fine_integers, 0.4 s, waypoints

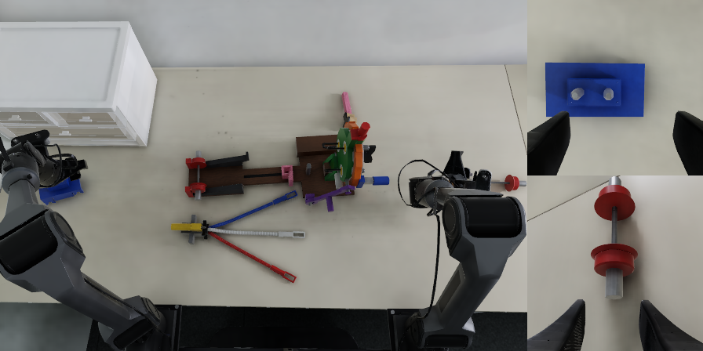R 346 -453 49, 33 -72 -62, -86 4 -50, 36. L 333 550 108, 22 21 -95, 36 -92 -12, 69. Camera -11 4 989, 37 5 -93, 2 -100 -4
34625,-45317,4926,16156,-21174,12642,3571,33289,54986,10757,-28994,-5200,-3766,6914

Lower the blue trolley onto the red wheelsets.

34627,-45316,4927,16139,-21202,12659,3660,33184,56858,9419,-28911,-5088,-3472,6945
